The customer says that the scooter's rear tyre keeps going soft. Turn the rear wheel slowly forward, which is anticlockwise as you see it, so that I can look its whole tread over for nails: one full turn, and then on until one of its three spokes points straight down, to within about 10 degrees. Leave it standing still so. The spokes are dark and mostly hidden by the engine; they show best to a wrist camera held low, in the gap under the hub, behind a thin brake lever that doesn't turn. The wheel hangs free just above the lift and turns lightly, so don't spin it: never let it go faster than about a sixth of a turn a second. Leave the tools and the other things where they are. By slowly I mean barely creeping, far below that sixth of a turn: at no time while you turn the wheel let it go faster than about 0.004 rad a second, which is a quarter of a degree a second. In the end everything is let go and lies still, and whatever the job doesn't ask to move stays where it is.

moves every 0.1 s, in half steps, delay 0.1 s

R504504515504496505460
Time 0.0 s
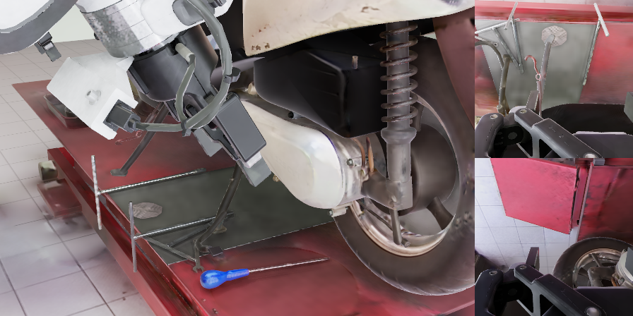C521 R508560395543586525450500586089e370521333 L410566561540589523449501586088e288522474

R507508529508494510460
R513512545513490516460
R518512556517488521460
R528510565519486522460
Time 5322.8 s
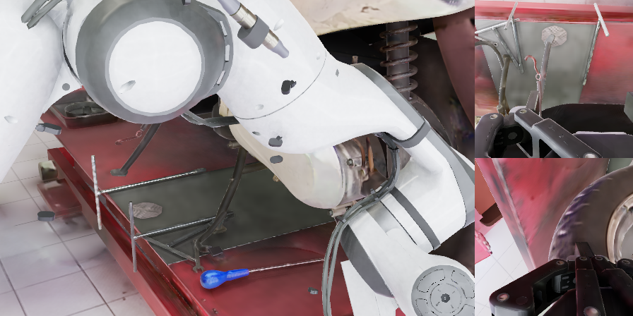C521 R577635461518549585479417552000e483523381 L410566561540589523449501586088e288522474

R525478485501506496500
R525478485502508497500
R523478487501506496500
R523480487502506494500
R523480487501506496500
R523480487502508497500
R523480487501506496500
R523480487502506494500
R523480487501506496500
R523480487502508497500
R523480487501506496500
R523480487502506494500
R523480487501506496500
R523480487502508497500
R523480487501506496500
R523480487502506494500
R523480487501506496500
R523480487502508497500
R523480487501506496500
R523480487502506494500
R523480487502506494500
R523480487502506494500
R523480487502506494500
R523480487502506494500
R523480487502506494500
R523480487502506494500
R523480487502506494500
R523480487502506494500
R523480487502506494500
R523480487502506494500
R523480487502506494500
R523480487502506494500
R523480487502506494500
R523480487501506496500
R523480487502508497500
R523480487501506496500
R523478487502506494500
R523480487501506496500
R523480487502508497500
R523478487501508496500
R523478487502506494500
R523478487501508496500
R523478487502508497500
R523478487501508496500
R523478487502506494500
R523478487501508496500
R523478487502508497500
R523478487501508496500
R523478487502506494500
R523478487501508496500
R523478487502508497500
R523478487501508496500
R523478487502506494500
R523478487501508496500
R523478487502508497500
R525478485501508496500
R525478485502506494500
R525478485501508496500
R523478487502508497500
R523478487501506496500
R525478485502506494500
R523478487501506496500
R523478487502508497500
R523478487502508497500
R523478487502506494500
R523478487502508497500
R523478487502508497500
R523478487502508497500
R523478487502506494500
R523478487502508497500
R523478487502508497500
R523478487502508497500
R523478487502506494500
R523478487502508497500
R523478487502508497500
R523478487502508497500
R523478487502506494500
R523478487502508497500
R523478487502508497500
R523478487502508497500
R523478487502506494500
R523478487502506494500
R523478487502506494500
R523478487502506494500
R523478487502506494500
R523478487502506494500
R523478487502506494500
R523478487502506494500
R525478485502506494500
R523478487502506494500
R523478487502506494500
R523478487502506494500
R523478487502506494500
R523478487502506494500
R523478487502508497500
R523478487502508497500
R523478487502508497500
R523478487502506494500
R525478485502508497500
R525478485502508497500
R525478485502508497500
R523478487502506494500
R523478487501508496500
R523478487501508498500
R523478487501508496500
R523478487502506494500
R523478487501506496500
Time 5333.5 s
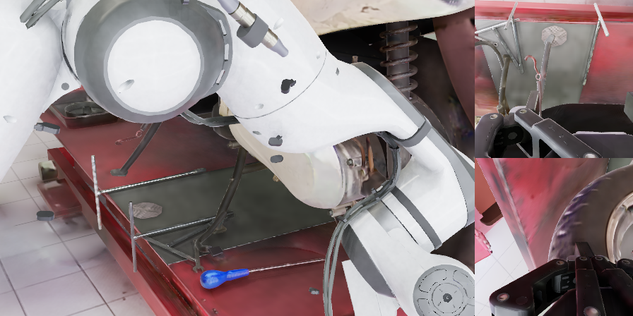C521 R578634460518549585479417552000e483522381 L410566561540589523449501586088e288522474

R523478487502508497500
R523478487501506496500
R523478487502506494500
R523478487501506496500
R523478487502508497500
R523478487501506496500
R523478487502506494500
R523478487501506496500
R523480487502508497500
R523480487501508496500
R523480487502506494500
R523480487502508497500
R523480487502508497500
R523480487502508497500
R523480487502506494500
R523478487502508497500
R523478487502508497500
R523478487502508497500
R523478487502506494500
R523478487502508497500
R523478487502508497500
R523478487502508497500
R523478487502506494500
R523478487502508497500
R523478487502508497500
R523478487502508497500
R523478487502506494500
R523478487502508497500
R523478487502508497500
R523478487502508497500
R523478487502506494500
R523478487502508497500
R523478487502508497500
R523478487502508497500
R523478487502506494500
R523478487502506494500
R523478487502506494500
R523478487502506494500
R523478487502506494500
R523478487502506494500
R523478487502506494500
R523478487502506494500
R523478487502506494500
R523478487502506494500
R523478487502506494500
R523478487502506494500
R523478487502506494500
R523478487502506494500
R523478487502508497500
R523478487502508497500
R523478487502508497500
R525478485502506494500
R525478485502508497500
R525478485502508497500
R523478487501508496500
R523478487502506494500
R523478487501508496500
R523478487502508497500
R523478487501508496500
R523478487502506494500
R523478487501508496500
R525478485502508497500
R525478485501508496500
R525478485502506494500
R525478485501508496500
R523478487502508497500
R523478487501508496500
R523478487502506494500
R523478487501508496500
R523478487502508497500
R525478485501508496500
R523478487502506494500
R525478485501508496500
R525478485502508497500
R525478485501508496500
R523478487502506494500
R523478487501508496500
R525478485501508498500
R525478485501508496500
R523478487502506494500
R523478487501506496500
R523478487502508497500
R523478487501506496500
R523478487502506494500
R523478487501506496500
R523478487502508497500
R523478487501506496500
R523478487502506494500
R523478487501506496500
R523480487502508497500
R523480487502506497500
R523480487502506494500
R523480487502506497500
R523480487502508497500
R523480487501506496500
R523480487502506494500
R523480487502506494500
R523480487502506494500
R523480487502506494500
R523480487502506494500
R523480487502506494500
R523480487502506494500
R522480489502506494500
R522480489502506494500
R523480487502506494500
R523480487502506494500
R523480487502506494500
R523480487502506494500
R522480489502506494500
R522480489501506496500
R523480487502508497500
R523480487501506496500
R523480487502506494500
R523480487501506496500
R523480487502508497500
R523480487501506496500
R523480487502506494500
R523480487501506496500
R523480487502508497500
R523480487501506496500
R523480487502506494500
R523480487501506496500
R523480487502508497500
R523480487502508497500
R523480487502506494500
R523480487502508497500
R523480487502508497500
R523480487502508497500
R523480487502506494500
R523480487502508497500
R523478487502508497500
R523480487502508497500
R523480487502506494500
R523478487502508497500
R523478487502508497500
R523478487502508497500
R523478487502506494500
R523478487502508497500
R523478487502508497500
R523478487502508497500
R523478487502506494500
R523478487502508497500
R523478487502508497500
R523478487502508497500
R523478487502506494500
R523478487502508497500
R523478487502508497500
R523478487502508497500
R523478487502506494500
R523478487502508497500
R523478487502508497500
R523478487502508497500
R523478487502506494500
R523478487502508497500
R523478487502508497500
R523478487502508497500
R523478487502506494500
R523478487502506494500
R523478487502506494500
R523478487502506494500
R523478487502506494500
R523478487502506494500
R523478487502506494500
R523478487502506494500
R523478487502506494500
R523478487502506494500
R523478487502506494500
R523478487502506494500
R523478487502506494500
R523478487502506494500
R523478487502508497500
R523478487502508497500
R523478487502508497500
R523478487502506494500
R523478487502508497500
R523478487502508497500
R523478487502508497500
R525478485502506494500
R525478485502508497500
R525478485502508497500
R523478487501508496500
R523478487502506494500
R523478487501508496500
R523478487501508498500
R523478487501508496500
R523478487502506494500
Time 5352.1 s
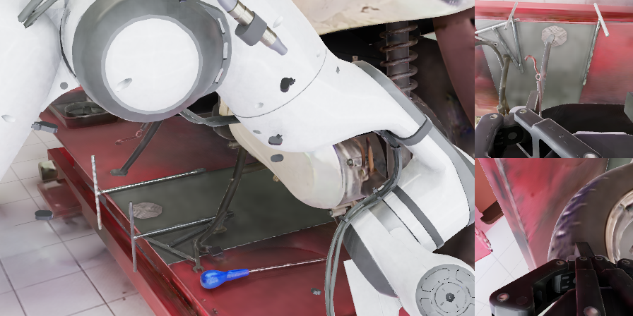C521 R578634459518549585479417552000e483522381 L410566561540589523449501586088e288522474

R523478487501506496500
R523478487502508497500
R523478487501506496500
R523478487502506494500
R523478487501506496500
R523478487502508497500
R523478487501506496500
R523478487502506494500
R523478487501506496500
R523478487502508497500
R523478487501506496500
R523478487502506494500
R523478487502506497500
R523480487502508497500
R523478487502508497500
R523480487502506494500
R523480487501508496500
R523480487502508497500
R523480487501508496500
R523478487502506494500
R523478487501508496500
R523478487502508497500
R523478487501508496500
R523478487502506494500
R523478487501508496500
R523478487502508497500
R523478487501508496500
R523478487502506494500
R523478487501508496500
R523478487502508497500
R523478487501508496500
R523478487502506494500
R523478487502506494500
R523478487502506494500
R523478487502506494500
R523478487502506494500
R523478487502506494500
R523478487502506494500
R523478487502506494500
R523478487502506494500
R523478487502506494500
R523478487502506494500
R523478487502506494500
R523478487502506494500
R523478487502506494500
R523478487501508496500
R523478487502508497500
R523478487501508496500
R523478487502506494500
R523478487501508496500
R523478487502508497500
R523478487501508496500
R523478487502506494500
R523478487501508496500
R523478487502508497500
R523478487501508496500
R523478487502506494500
R523478487501508496500
R523478487502508497500
R523478487501508496500
R523478487502506494500
R523478487501508496500
R523478487502508497500
R523478487501508496500
R523478487502506494500
R523478487501508496500
R523478487502508497500
R523478487501508496500
R523478487502506494500
R523478487501508496500
R523478487502508497500
R525478485501508496500
R525478485502506494500
R525478485501508496500
R525478485502508497500
R523478487501508496500
R523478487502506494500
R523478487501508496500
R523478487502508497500
R525478485501508496500
R525478485502506494500
R525478485501508496500
R525478485502508497500
R525478485501506496500
R525478485502506494500
R523478487501508496500
R523478487501508498500
R523478487502508497500
R523478487502506494500
R523478487501506496500
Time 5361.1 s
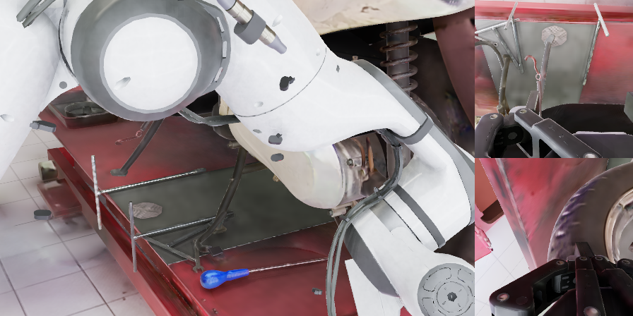C521 R578633459518549585479417552000e483522381 L410566561540589523449501586088e288522474

R523478487502508497500
R523478487501506496500
R523478487502506494500
R523478487502506494500
R523478487502506494500
R523478487502506494500
R523478487502506494500
R523478487502506494500
R523478487502506494500
R523478487502506494500
R523478487502506494500
R523478487502506494500
R523478487502506494500
R523478487502506494500
R523478487502506494500
R523478487502506494500
R523478487501506496500
R523478487502508497500
R523478487502506497500
R522478489502506494500
R522480489502506497500
R522480489502508497500
R522480489502506497500
R522478489502506494500
R522478489502506497500
R522480489502508497500
R522478489501506496500
R523478487502506494500
R523478487501506496500
R522478489502508497500
R522480489502508497500
R522480489502506494500
R522480489502508497500
R522480489502508497500
R522478489502508497500
R522478489502506494500
R522478489502508497500
R522478489502508497500
R523478487502508497500
R523478487502506494500
R523478487502508497500
R523478487502508497500
R523478487502508497500
R523478487502506494500
R523478487502508497500
R523478487502508497500
R523478487502508497500
R523478487502506494500
R523478487502508497500
R523478487502508497500
R523478487502508497500
R523478487502506494500
R523478487502508497500
R523478487502508497500
R523478487502508497500
R523478487502506494500
R523478487502508497500
R523478487502508497500
R523478487502508497500
R523478487502506494500
R523478487502508497500
R523478487502508497500
R523478487502508497500
R523478487502506494500
R523478487502506494500
R523478487502506494500
R523478487502506494500
R523478487502506494500
R523478487502506494500
R523478487502506494500
R523478487502506494500
R523478487502506494500
R523478487502506494500
R523478487502506494500
R523478487502506494500
R523478487502506494500
R523478487502506494500
R523478487502508497500
R523478487502508497500
R523478487502508497500
R523478487502506494500
R523478487502508497500
R523478487502508497500
R523478487502508497500
R523478487502506494500
R523478487502508497500
R523478487502508497500
R523478487502508497500
R523478487502506494500
R523478487502508497500
R523478487502508497500
R523478487502508497500
R523478487502506494500
R523478487502508497500
R523478487502508497500
R523478487502508497500
R523478487502506494500
R523478487502508497500
R523476487502508497500
R525476485502508497500
R525476485502506494500
R525476485502506497500
R523478487502508497500
R523478487502508497500
R523478487502506494500
R523478487501508496500
R523478487501508498500
R523478487501508496500
R523478487502506494500
R523478487501506496500
R523478487502508497500
R523478487501506496500
R523478487502506494500
R523478487501506496500
R522478489502508497500
R522478489501506496500
R522478489502506494500
R522478489501506496500
R522480489502508497500
R522480489501506496500
R522480489502506494500
R522478489501506496500
R522478489502508497500
R522478489501506496500
R522478489502506494500
R522478489502506494500
R522480489502506494500
R522480489502506494500
R522478489502506494500
R522478489502506494500
R522480489502506494500
R522480489502506494500
R522478489502506494500
R522480489502506494500
R522480489502506494500
R522478489502506494500
R522480489502506494500
R522478489502506494500
R522478489501508496500
R522480489502508497500
R522478489501508496500
R522478489502506494500
R522478489502508497500
R522478489502508497500
R522478489501508496500
R523478487502506494500
R523478487501508496500
R522478489502508497500
R523478487501508496500
R523478487502506494500
R523478487501508496500
R523478487502508497500
R523478487502508497500
R523478487502506494500
R523478487501508496500
R523478487502508497500
R523478487502508497500
R523478487502506494500
R523478487502508497500
R523478487502508497500
R523478487501508496500
R523478487502506494500
R523478487501508496500
R523478487502508497500
R523478487501508496500
R523478487502506494500
R523478487501508496500
R523478487502508497500
R523478487501508496500
R523478487502506494500
R523478487501508496500
R523478487502508497500
R523478487501508496500
R523478487502506494500
R523478487502508497500
R523478487502508497500
R523478487502508497500
R523478487502506494500
R523478487501508496500
R523478487502508497500
R523478487502508497500
R523478487502506494500
R523478487501508496500
R523478487502508497500
R523476487502508497500
R523476487502506494500
R523476487502506494500
R523476487502506494500
R523478487502506494500
R523478487502506494500
R523478487502506494500
R523478487502506494500
R523478487502506494500
R523478487502506494500
R523478487502506494500
R523478487502506494500
R523478487502506494500
R523478487502506494500
R523478487502506494500
R523478487502508497500
R523478487502508497500
R523478487502508497500
R523476487502506494500
R523476487502508497500
R523478487502508497500
R523476487502508497500
R523476487502506494500
R523476487502508497500
R523476487502508497500
R523476487502508497500
R523476487502506494500
R523476487501506496500
R523476487502508497500
R523476487502508497500
R523478487502506494500
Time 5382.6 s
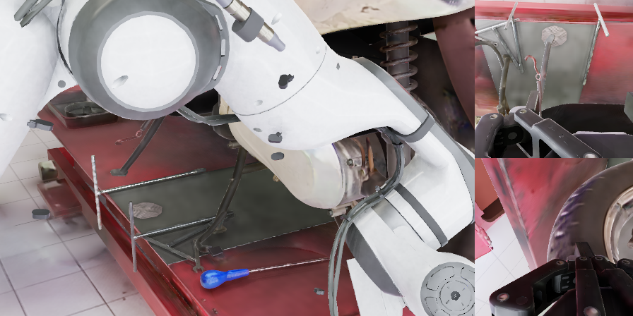C521 R579633458518549585479417552000e483522380 L410566561540589523449501586088e288522474

R523478487502508497500
R523478487502508497500
R523478487502508497500
R523478487502506494500
R523478487502506497500
R523478487502508497500
R523478487502506497500
R523478487502506494500
R523478487502506497500
R523478487502508497500
R523478487501506496500
R523478487502506494500
R523478487501508496500
R522478489501508498500
R522478489501508496500
R523478487502506494500
R523478487501506496500
R522478489502508497500
R522478489501506496500
R522478489502506494500
R522478489501506496500
R522478489502508497500
R522478489501506496500
R522478489502506494500
R522478489501506496500
R522478489502508497500
R522478489501506496500
R522478489502506494500
R522478489501506496500
R522478489502508497500
R522478489501506496500
R522478489502506494500
R522478489502506494500
R522478489502506494500
R522478489502506494500
R522478489502506494500
R522478489502506494500
R522478489502506494500
R522478489502506494500
R522478489502506494500
R522478489502506494500
R522478489502506494500
R522478489502506494500
R522478489502506494500
R522478489502506494500
R522478489501506496500
R522478489502508497500
R522478489501506496500
R522478489502506494500
R522478489502506497500
R522478489502508497500
R522478489502508497500
R522478489502506494500
R522478489502508497500
R522478489502508497500
R522478489502508497500
R522478489502506494500
R522478489502508497500
R522478489502508497500
R522478489502508497500
R522478489502506494500
R522478489502508497500
R522478489502508497500
R522478489502508497500
R523478487502506494500
R523478487502508497500
R523478487502508497500
R523478487502508497500
R523478487502506494500
R523478487502508497500
R523478487502508497500
R523478487502508497500
R523478487502506494500
R523478487502508497500
R523478487502508497500
R523478487502508497500
R523478487502506494500
R523478487502508497500
R523478487502508497500
R523478487502508497500
R523478487502506494500
R523478487502508497500
R523478487502508497500
R523478487502508497500
R523478487502506494500
R523478487502508497500
R523478487502508497500
R523478487502508497500
R523478487502506494500
R523478487502508497500
R523476487502508497500
R523476487502508497500
R523476487502506494500
R523476487502506494500
R523476487502506494500
R523476487502506494500
R523478487502506494500
R523478487502506494500
R523478487502506494500
R523478487502506494500
R523478487502506494500
R523478487502506494500
R523478487502506494500
R523478487502506494500
R523478487502506494500
R523478487502506494500
R523478487502508497500
R523478487502508497500
R523478487502508497500
R523478487502506494500
R523478487502508497500
R523478487502508497500
R523476487502508497500
R523476487502506494500
R523476487502506497500
R523476487502508497500
R523478487502508497500
R523478487502506494500
R523478487501506496500
R523478487502508497500
R523478487501508496500
R523478487502506494500
R522478489502508497500
R523478487502508497500
R523478487502508497500
R523478487502506494500
R523478487502508497500
R523478487502508497500
R523478487502508497500
R523478487502506494500
R523478487502508497500
R523478487502508497500
R523478487502508497500
R523478487502506494500
R523478487502508497500
R523478487502508497500
R523478487502508497500
R523478487502506494500
R523478487502508497500
R523476487502508497500
R523476487502508497500
R523476487502506494500
R523478487502508497500
R523478487502508497500
R523476487502508497500
R523476487502506494500
R523476487501506496500
R523476487502508497500
R523478487502508497500
R522478489502506494500
R522478489502508497500
R523478487502508497500
R523478487502508497500
R523478487502506494500
R523478487502506494500
R523478487502506494500
R523478487502506494500
R523478487502506494500
R523478487502506494500
R523478487502506494500
R522478489502506494500
R523478487502506494500
R523478487502506494500
R523478487502506494500
R522478489502506494500
R523478487502506494500
R523478487502506494500
R523478487502508497500
R523478487502508497500
R523478487502508497500
R523478487502506494500
R523478487502508497500
R523478487502508497500
R523478487502508497500
R523478487502506494500
R523478487502508497500
R523478487502508497500
R523478487502508497500
R523476487502506494500
R523476487502508497500
R523478487502508497500
R523476487502508497500
R523476487502506494500
R523476487502506497500
R523476487502508497500
R523478487502508497500
R523478487502506494500
R522478489502506497500
R522478489502508497500
R522478489501506496500
R523478487502506494500
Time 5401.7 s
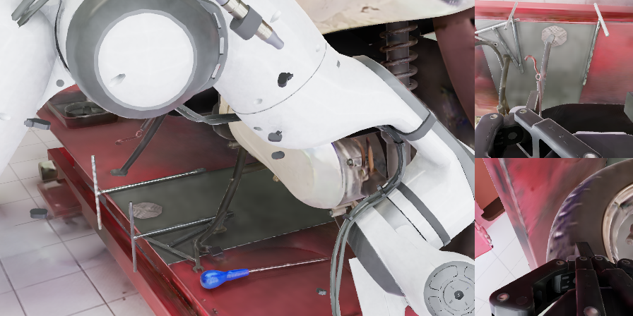C521 R579632457518549585479417552000e483521380 L410566561540589523449501586088e288522474

R523478487501506496500
R522478489502508497500
R522478489502508497500
R522478489502506494500
R522478489502508497500
R522478489502508497500
R522478489502508497500
R522478489502506494500
R522478489502508497500
R522478489502508497500
R522478489502508497500
R522478489502506494500
R523478487502508497500
R523478487502508497500
R523478487502508497500
R523478487502506494500
R523478487502508497500
R523478487502508497500
R523478487502508497500
R523478487502506494500
R523478487502508497500
R523478487502508497500
R523476487502508497500
R523476487502506494500
R523476487502506494500
R523476487502506494500
R523478487502506494500
R523478487502506494500
R522478489502506494500
R523478487502506494500
R523478487502506494500
R523478487502506494500
R523478487502506494500
R523478487502506494500
R523478487502506494500
R523478487502506494500
R523478487502506494500
R522478489502508497500
R522478489502508497500
R523478487502508497500
R523478487502506494500
R523478487502508497500
R523478487502508497500
R523478487502508497500
R523476487502506494500
R523476487502508497500
R523476487502508497500
R523476487502508497500
R523476487502506494500
R523476487502506497500
R523476487502508497500
R523476487502508497500
R522478489502506494500
R522478489501506496500
R522478489502508497500
R522478489501506496500
R522478489502506494500
R522478489501506496500
R522478489502508497500
R522478489502508497500
R522478489502506494500
R522478489502508497500
R522478489502508497500
R522478489502508497500
R522478489502506494500
R522478489502508497500
R522478489502508497500
R522478489502508497500
R522478489502506494500
R523478487502508497500
R523478487502508497500
R523478487502508497500
R523478487502506494500
R523478487502508497500
R523478487502508497500
R523476487502508497500
R523476487502506494500
R523476487501506496500
R523476487502508497500
R523478487502508497500
R522478489502506494500
R522478489502508497500
R522478489502508497500
R522478489502508497500
R522478489502506494500
R522478489502506494500
R522478489502506494500
R522478489502506494500
R522478489502506494500
R522478489502506494500
R522478489502506494500
R522478489502506494500
R522478489502506494500
R522478489502506494500
R522478489502506494500
R522478489502506494500
R522478489502506494500
R522478489502506494500
R522478489502508497500
R522478489502508497500
R522478489502508497500
R522478489502506494500
R522478489502508497500
R522478489502508497500
R522478489502508497500
R522478489502506494500
R522478489502508497500
R522478489502508497500
R522478489502508497500
R522478489502506494500
R523478487502508497500
R523478487502508497500
R523476487502508497500
R523476487502506494500
R523476487502506497500
R523476487502508497500
R522478489502508497500
R522478489502506494500
R522478489501506496500
R522478489502508497500
R522478489502506497500
R522478489502506494500
R522478489502506497500
R522478489502508497500
R522478489502506497500
R522478489502506494500
R522478489502506497500
R522478489502508497500
R522478489502506497500
R522478489502506494500
R522478489502506497500
R522478489502508497500
R522478489501506496500
R522478489502506494500
R522478489501506496500
R522478489502508497500
R522478489502508497500
R522478489502506494500
R522478489502508497500
R522478489502508497500
R522478489502508497500
R522478489502506494500
R522478489502508497500
R522478489502508497500
R522478489502508497500
R522478489502506494500
R522478489502506494500
R522478489502506494500
R522478489502506494500
R522478489502506494500
R522478489502506494500
R522478489502506494500
R522478489502506494500
R522478489502506494500
R522478489502506494500
R522478489502506494500
R522478489502506494500
R522478489502506494500
R522478489502506494500
R522478489502508497500
R522478489502508497500
R522476489502508497500
R523476487502506494500
R523476487502508497500
R523476487502508497500
R523476487502508497500
R523476487502506494500
R523476487501506496500
R523476487502508497500
R522478489502506497500
R522478489502506494500
R522478489502508497500
R522478489502508497500
R522478489502506497500
R522478489502506494500
R522478489502506497500
R522478489502508497500
R522478489502506497500
R522478489502506494500
R522478489502506497500
R522478489502508497500
R522478489502506497500
R522478489502506494500
R522478489502506497500
R522478489502508497500
R522478489502506497500
R522478489502506494500
R522478489501506496500
R522478489502508497500
R522478489502508497500
R522478489502506494500
R522478489502508497500
R522478489502508497500
R522478489502508497500
R522478489502506494500
R522478489502508497500
R522478489502508497500
R522478489502508497500
R522478489502506494500
R522478489502506497500
R522476489502508497500
R522476489502506497500
R522476489502506494500
R522478489501506496500
R522478489502508497500
R522478489502508497500
R522478489502506494500
R522478489502506494500
R522478489502506494500
R522478489502506494500
R522478489502506494500
R522478489502506494500
R522478489502506494500
R522478489502506494500
R522478489502506494500
R522478489502506494500
R522478489502506494500
R522478489502506494500
R522478489502506494500
R522478489502506494500
R522478489502508497500
R522478489502508497500
R522478489502508497500
R522476489502506494500
R522476489502508497500
R522478489502508497500
R522476489502508497500
R522476489502506494500
R522476489501506496500
R522476489502508497500
R522476489502508497500
R522478489502506494500
R522478489502506497500
R522478489502508497500
R522478489502506497500
R522478489502506494500
R522478489502506497500
R522478489502508497500
R522478489502506497500
R522476489502506494500
R522476489502506497500
R522478489502508497500
R522478489502506497500
R522476489502506494500
R522476489502506497500
R522478489502508497500
R522478489502506497500
R522478489502506494500
R522478489501506496500
R522478489502508497500
R522478489501506496500
R522478489502506494500
R522478489502508497500
R522478489502508497500
R522478489502508497500
R522478489502506494500
R522478489502508497500
R522476489502508497500
R522476489502508497500
R522478489502506494500
R522476489501506496500
R522476489502508497500
R522476489502506497500
R522478489502506494500
R522478489502506497500
R522478489502508497500
R522478489502506497500
R522478489502506494500
R522478489502506494500
R522478489502506494500
R522478489502506494500
R522478489502506494500
R522478489502506494500
R522478489502506494500
R522478489502506494500
R522478489502506494500
R522478489502506494500
R522478489502506494500
R522478489502506494500
R522478489502506494500
R522478489502506494500
R522478489502506497500
R522478489502508497500
R522478489502506497500
R522478489502506494500
R522478489502506497500
R522478489502508497500
R522478489501506496500
R522478489502506494500
R522478489501506496500
R522478489502508497500
R522478489502508497500
R522478489502506494500
R522478489502508497500
R522478489502508497500
R522476489502508497500
R522476489502506494500
R522476489502506497500
R522476489502508497500
R522476489502506497500
R522478489502506494500
R522478489501506496500
R522478489502508497500
R522478489501506496500
R522478489502506494500
R522478489502506497500
R522478489502508497500
R522478489502508497500
R522478489502506494500
R522478489502506497500
R522478489502508497500
R522476489502508497500
R522476489502506494500
R522476489501506496500
R522476489502508497500
R522478489502506497500
R522478489502506494500
R522478489502506497500
R522478489502508497500
R522478489502506497500
R522478489502506494500
R522478489502506497500
R522478489502508497500
R522478489502506497500
R522478489502506494500
R522478489502506497500
R522478489502508497500
R522478489502506497500
R522478489502506494500
R522478489502506494500
R522478489502506494500
R522478489502506494500
R522478489502506494500
R522478489502506494500
R522478489502506494500
R522478489502506494500
R522478489502506494500
R522478489502506494500
R522478489502506494500
R522478489502506494500
R522478489502506494500
R522478489502506494500
R522478489501506496500
R522478489502508497500
R522478489501508496500
R522478489502506494500
R522478489502508497500
R522478489502508497500
R522478489502508497500
R522478489502506494500
R522478489502508497500
R522478489502508497500
R522476489502506497500
R522476489502506494500
R522476489501506496500
R522478489502508497500
R522478489502508497500
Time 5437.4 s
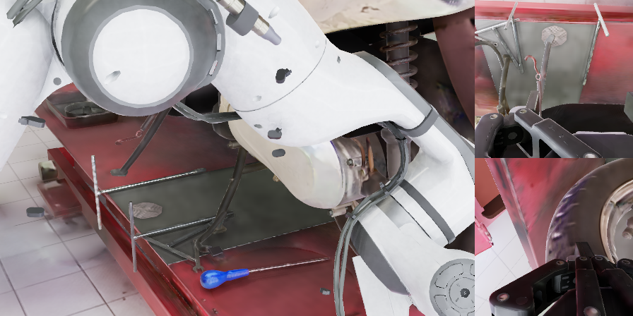C521 R580630455518549585479417552000e482520379 L410566561540589523449501586088e288522474

R522478489502506494500
R522478489502508497500
R522478489502508497500
R522478489502508497500
R522478489502506494500
R522478489502508497500
R522478489502508497500
R522478489502508497500
R522476489502506494500
R522476489502508497500
R522476489502508497500
R522476489502508497500
R522476489502506494500
R522476489502506497500
R522476489502508497500
R522476489502506497500
R522476489502506494500
R522476489501506496500
R522478489502508497500
R522478489502506497500
R522478489502506494500
R522478489502508497500
R522478489502508497500
R522478489502508497500
R522478489502506494500
R522478489502506497500
R522478489502508497500
R522478489502506497500
R522478489502506494500
R522478489502506497500
R522478489502508497500
R522478489502506497500
R522478489502506494500
R522478489502506494500
R522478489502506494500
R522478489502506494500
R522478489502506494500
R522478489502506494500
R522478489502506494500
R522478489502506494500
R522478489502506494500
R522478489502506494500
R522478489502506494500
R522478489502506494500
R522478489502506494500
R522478489502506494500
R522478489502506497500
R522478489502508497500
R522478489502506497500
R522478489502506494500
R522478489501506496500
R522478489502508497500
R522478489501506496500
R522478489502506494500
R522478489502506497500
R522478489502508497500
R522478489502508497500
R522478489502506494500
R522478489502506497500
R522478489502508497500
R522478489502506497500
R522478489502506494500
R522478489502506497500
R522478489502508497500
R522478489501506496500
R522476489502506494500
R522476489501506496500
R522478489502508497500
R522478489502508497500
R522478489502506494500
R522478489502508497500
R522478489502508497500
R522478489502508497500
R522478489502506494500
R522478489502508497500
R522478489502508497500
R522478489502508497500
R522478489502506494500
R522478489502508497500
R522478489502508497500
R522478489502508497500
R522476489502506494500
R522476489502506497500
R522476489502508497500
R522476489502508497500
R522478489502506494500
R522478489501506496500
R522478489502508497500
R522476489501506496500
R522476489502506494500
R522478489502506497500
R522478489502508497500
R522478489502508497500
R522478489502506494500
R522478489502506494500
R522478489502506494500
R522478489502506494500
R522478489502506494500
R522478489502506494500
R522478489502506494500
R522478489502506494500
R522478489502506494500
R522478489502506494500
R522478489502506494500
R522478489502506494500
R522478489502506494500
R522478489502506494500
R522478489502508497500
R522478489502508497500
R522478489502508497500
R522478489502506494500
R522478489502508497500
R522478489502508497500
R522478489502508497500
R522478489502506494500
R522478489502506497500
R522478489502508497500
R522476489502506497500
R522476489502506494500
R522476489502506497500
R522478489502508497500
R522478489502508497500
R522478489502506494500
R522478489502506497500
R522478489502508497500
R522478489502506497500
R522478489502506494500
R522478489502506497500
R522478489502508497500
R522478489502506497500
R522478489502506494500
R522478489501506496500
R522478489502508497500
R522478489501506496500
R522478489502506494500
R522478489502506497500
R522478489502508497500
R522478489502508497500
R522478489502506494500
R522478489502506497500
R522478489502508497500
R522476489502506497500
R522476489502506494500
R522476489501506496500
R522478489502508497500
R522478489502508497500
R522478489502506494500
R522478489502508497500
R522478489502508497500
R522478489502508497500
R522478489502506494500
R522478489502508497500
R522478489502508497500
R522478489502508497500
R522478489502506494500
R522478489502506494500
R522478489502506494500
R522478489502506494500
R522478489502506494500
R522478489502506494500
R522478489502506494500
R522478489502506494500
R522478489502506494500
R522478489502506494500
R522478489502506494500
R522478489502506494500
R522478489502506494500
R522478489502506494500
R522478489502506497500
R522478489502508497500
R522478489502506497500
R522478489502506494500
R522476489502506497500
R522478489502508497500
R522478489502506497500
R522478489502506494500
R522478489501506496500
R522478489502508497500
R522478489501506496500
R522478489502506494500
R522478489502506497500
R522478489502508497500
R522478489502508497500
R522478489502506494500
R522478489502506497500
R522478489502508497500
R522478489502506497500
R522478489502506494500
R522476489501506496500
R522478489502508497500
R522478489501506496500
R522478489502506494500
R522478489502508497500
R522478489502508497500
R522478489502508497500
R522478489502506494500
R522478489502508497500
R522478489502508497500
R522478489502508497500
R522478489502506494500
R522478489502506497500
R522476489502508497500
R522476489502506497500
R522476489502506494500
R522476489501506496500
R522478489502508497500
R522478489502508497500
R522478489502506494500
R522478489502506497500
R521478490502508497500
R522478489502506497500
R522478489502506494500
R522478489502506497500
R522478489502508497500
R522478489502506497500
R522478489502506494500
R521478490502506494500
R522478489502506494500
R522478489502506494500
R521478490502506494500
R521478490502506494500
R522478489502506494500
R522478489502506494500
R521478490502506494500
R521478490502506494500
R522478489502506494500
R521478490502506494500
R521478490502506494500
R521478490502506494500
R521478490502506497500
R522478489502508497500
R522478489502506497500
R522478489502506494500
R522478489501506496500
R522478489502508497500
R522478489501506496500
R522478489502506494500
R522478489502506497500
R521478490502508497500
R522478489502508497500
R522478489502506494500
R522478489502506497500
R522478489502508497500
R522478489502506497500
R522478489502506494500
R522478489501506496500
R522478489502508497500
R522478489501506496500
R522478489502506494500
R522478489502506497500
R522478489502508497500
R522478489502508497500
R521478490502506494500
R522478489502506497500
R522478489502508497500
R522478489502506497500
R522478489502506494500
R522478489501506496500
R522478489502508497500
R522478489501506496500
R522478489502506494500
R522478489502506497500
R521478490502508497500
R521478490502508497500
R522478489502506494500
R522478489502506497500
R522478489502508497500
R522478489502506497500
R522478489502506494500
R522478489501506496500
R522478489502508497500
R522478489501506496500
R521478490502506494500
R522478489501508496500
R522478489502508497500
R522478489502508497500
R522478489502506494500
R522478489502506494500
R522478489502506494500
R522478489502506494500
R522478489502506494500
R522478489502506494500
R522478489502506494500
R522478489502506494500
R522478489502506494500
R522478489502506494500
R522478489502506494500
R521478490502506494500
R522478489502506494500
R522478489502506494500
R522478489501506496500
R522478489502508497500
R522476489502506497500
R522478489502506494500
R522478489502506497500
R521478490502508497500
R521478490502508497500
R522478489502506494500
R522478489501506496500
R522478489502508497500
R522478489501506496500
R522478489502506494500
R521478490502508497500
R521478490502508497500
